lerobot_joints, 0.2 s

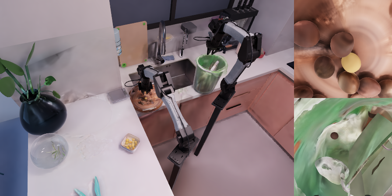R joints -30 81 78 -76 0 18, 236 -387 196, 17 -10 -98, -74 -67 -6, 29. L joints -24 155 130 -59 -1 15, 486 35 -58, 10 -3 -99, -62 -78 -4, 24. Camera -139 727 969, 43 -49 -76, -75 -66 0
{"right_j1.pos": -30.2, "right_j2.pos": 80.8, "right_j3.pos": 77.7, "right_j4.pos": -75.7, "right_j5.pos": 0.0, "right_j6.pos": 17.9, "right_grip.pos": 30, "left_j1.pos": -24.2, "left_j2.pos": 155.4, "left_j3.pos": 129.9, "left_j4.pos": -58.6, "left_j5.pos": -0.7, "left_j6.pos": 14.5, "left_grip.pos": 24}

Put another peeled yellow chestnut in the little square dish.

{"right_j1.pos": -30.2, "right_j2.pos": 80.8, "right_j3.pos": 77.7, "right_j4.pos": -75.7, "right_j5.pos": 0.0, "right_j6.pos": 17.9, "right_grip.pos": 29, "left_j1.pos": -25.0, "left_j2.pos": 158.2, "left_j3.pos": 131.0, "left_j4.pos": -57.7, "left_j5.pos": -0.4, "left_j6.pos": 14.1, "left_grip.pos": 24}
